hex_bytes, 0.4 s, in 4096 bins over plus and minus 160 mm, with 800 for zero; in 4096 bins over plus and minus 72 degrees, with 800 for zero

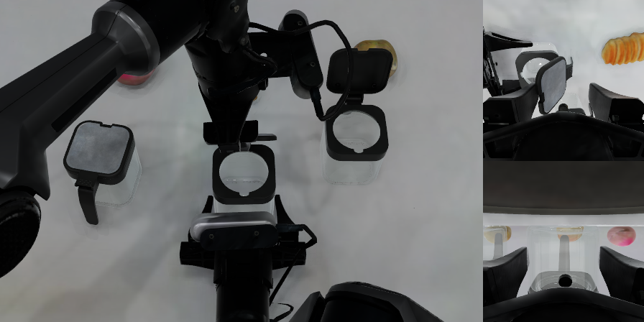R 1 713 351, 1 27 96, -100 0 1, 75. L -5 593 408, 12 98 14, -1 -14 99, 66. Camera 749, 0 86 51, 100 0 0

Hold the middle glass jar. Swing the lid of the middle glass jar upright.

7FC7F880680080080052780792284279B81A80F895
